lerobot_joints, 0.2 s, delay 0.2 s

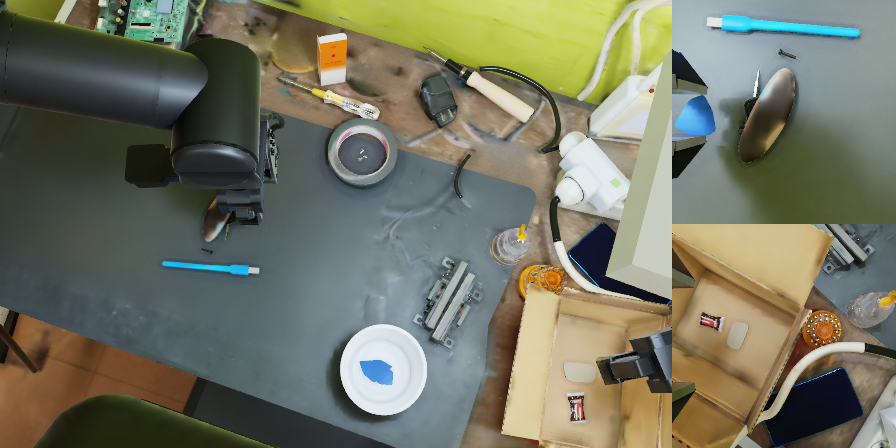R joints -78 -74 82 -115 -114 82 -31, 312 -323 179, 0 1 -100, 61 -79 0, 69. L joints -84 38 -110 -103 -101 -68 -4, 357 180 54, 0 0 -100, 93 37 0, 31. Camera 157 -23 873, 25 10 -96, 36 -93 0
{"right_j1.pos": -77.7, "right_j2.pos": -73.8, "right_j3.pos": 82.4, "right_j4.pos": -115.1, "right_j5.pos": -114.0, "right_j6.pos": 82.4, "right_j7.pos": -31.4, "right_grip.pos": 65, "left_j1.pos": -83.5, "left_j2.pos": 38.0, "left_j3.pos": -109.7, "left_j4.pos": -103.3, "left_j5.pos": -101.0, "left_j6.pos": -68.2, "left_j7.pos": -4.5, "left_grip.pos": 29}

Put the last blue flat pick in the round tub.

{"right_j1.pos": -77.7, "right_j2.pos": -73.8, "right_j3.pos": 82.4, "right_j4.pos": -115.1, "right_j5.pos": -114.0, "right_j6.pos": 82.4, "right_j7.pos": -31.4, "right_grip.pos": 66, "left_j1.pos": -83.3, "left_j2.pos": 35.8, "left_j3.pos": -109.0, "left_j4.pos": -103.2, "left_j5.pos": -96.1, "left_j6.pos": -66.7, "left_j7.pos": -8.9, "left_grip.pos": 25}
